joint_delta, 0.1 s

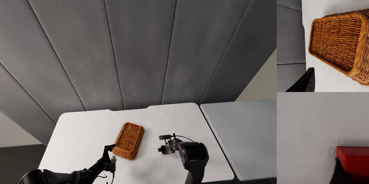R joints 2 107 -36 -3 12 2, 294 -283 23, 25 2 -97, 4 -100 -1, 41. L joints -47 86 -16 -16 -39 83, 254 81 142, 68 -52 -52, -59 5 -81, 99. Camera -62 -65 1009, 70 -4 -71, -6 -100 -1

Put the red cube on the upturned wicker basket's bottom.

R501495499498506502459 L561414552467522511501
